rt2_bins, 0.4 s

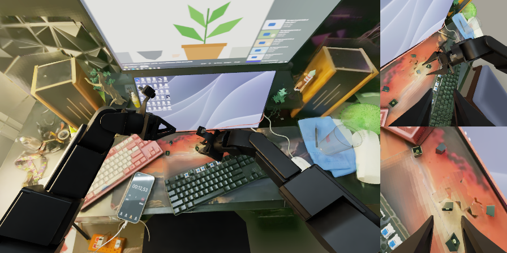R 488 -24 37, 22 59 -77, 94 -35 0, 36. L 473 85 215, 14 -82 -55, -62 -51 60, 28. Base. Camera 218 24 655, 51 0 -86, -1 -100 -1

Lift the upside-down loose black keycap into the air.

0 130 132 122 128 128 129 158 128 128 128 128 128 128 178 128 128 128
